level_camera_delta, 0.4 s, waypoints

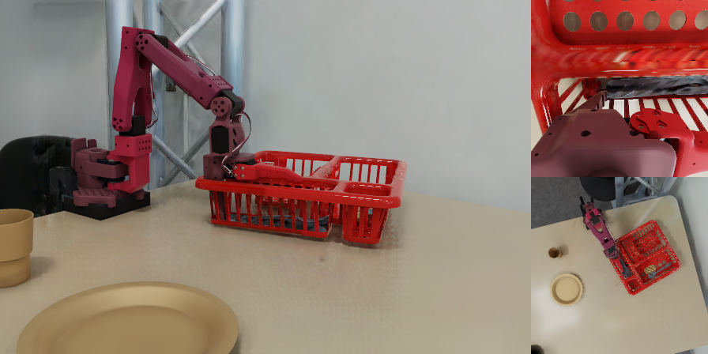R -33 203 624, 5 100 -3, 95 -6 -32, 115. Camera 219, 1 22 97, 100 -4 0

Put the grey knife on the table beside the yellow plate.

R504488496499498497493
